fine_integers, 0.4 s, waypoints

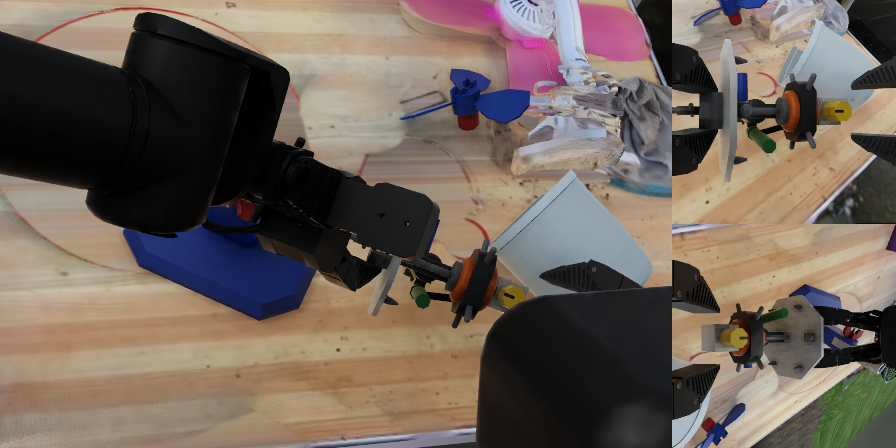R 320 -207 119, 64 50 -58, 76 -40 50, 50. L 409 -67 95, 21 -58 -78, -77 40 -50, 34. Camera 4 201 850, 48 -26 -84, -16 -96 21
32047,-20723,11864,21999,17154,14370,5049,40862,-6657,9494,13518,-25482,9915,3385

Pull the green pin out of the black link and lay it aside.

34555,-18475,9736,21960,17159,14514,4663,40869,-6708,9525,13516,-25481,9936,2136
